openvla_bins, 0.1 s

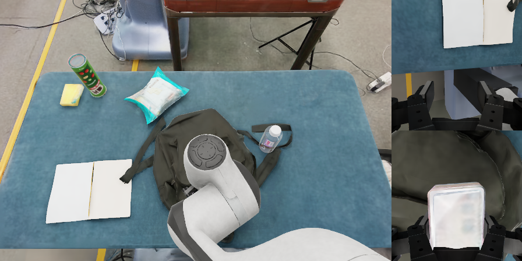R 24 159 716, 1 37 93, -78 59 -23, 53. L -592 212 538, 39 38 84, 92 -19 -34, 50. Camera 867, -1 -40 -92

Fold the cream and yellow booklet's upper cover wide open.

124 128 128 128 127 126 37 128 128 128 128 128 128 149
